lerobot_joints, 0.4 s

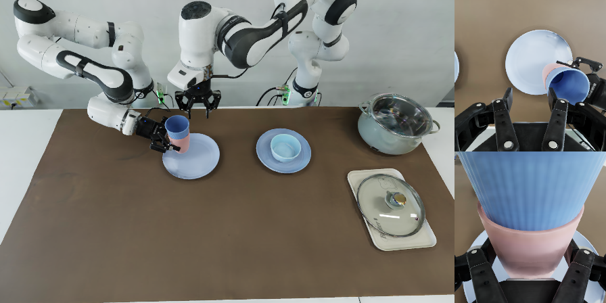R joints 89 -69 -92 -162 25 173 -112, 418 -170 101, 22 92 -32, 97 -23 0, 72. L joints -19 19 -43 -85 12 103 -63, 426 -98 252, 1 -5 -100, 9 -99 6, 54. Camera 1043 -36 899, -58 4 -81, 3 100 2
{"right_j1.pos": 88.6, "right_j2.pos": -69.4, "right_j3.pos": -91.5, "right_j4.pos": -161.8, "right_j5.pos": 25.0, "right_j6.pos": 173.2, "right_j7.pos": -111.7, "right_grip.pos": 82, "left_j1.pos": -18.5, "left_j2.pos": 19.1, "left_j3.pos": -42.7, "left_j4.pos": -85.2, "left_j5.pos": 12.3, "left_j6.pos": 103.5, "left_j7.pos": -62.8, "left_grip.pos": 61}

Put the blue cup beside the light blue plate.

{"right_j1.pos": 92.6, "right_j2.pos": -70.6, "right_j3.pos": -91.6, "right_j4.pos": -159.6, "right_j5.pos": 27.8, "right_j6.pos": 175.1, "right_j7.pos": -113.2, "right_grip.pos": 37, "left_j1.pos": -19.5, "left_j2.pos": 21.7, "left_j3.pos": -42.7, "left_j4.pos": -85.2, "left_j5.pos": 12.8, "left_j6.pos": 106.3, "left_j7.pos": -63.0, "left_grip.pos": 61}
